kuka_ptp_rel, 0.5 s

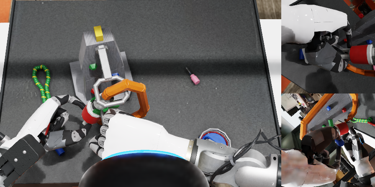R joints -50 -66 71 -42 -71 7 -4, 228 53 191, 50 46 -73, -16 88 44, 14, tips 5 87 180, -5 118 177, -14 82 116, -32 84 115, -51 89 116. L joints 1 66 -24 -16 -29 -1 5, 284 95 128, 21 -92 -34, -97 -23 2, 29, tips -3 -80 182, -12 -125 180, -21 -81 116, -38 -83 114, -56 -87 113. Camera 2 17 861, 42 -3 -91, -1 -100 3

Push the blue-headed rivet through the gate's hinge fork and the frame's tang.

R: PTP_REL {A1 -1.01, A2 0.89, A3 -0.18, A4 1.91, A5 1.35, A6 -1.40, A7 -1.19}
R: GRIP(0.0)
L: PTP_REL {A1 -0.14, A2 0.06, A3 -0.06, A4 0.20, A5 -0.10, A6 -0.11, A7 -0.03}
L: GRIP(0.0)
